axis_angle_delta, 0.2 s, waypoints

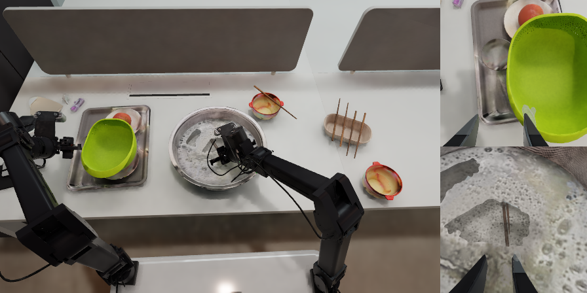R 406 9 101, 59 34 -73, 50 -87 -1, 26. L 316 499 227, 57 0 -82, 1 -100 0, 43. Camera -97 24 915, 54 1 -84, 4 -100 2

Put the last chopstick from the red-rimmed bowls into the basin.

right position: 2.5 -0.9 2.2; rotation: -0.83 0.51 0.23 1.0
left position: 0.0 0.0 0.0; rotation: -0.35 0.94 -0.03 0.1; gripper: 4.4
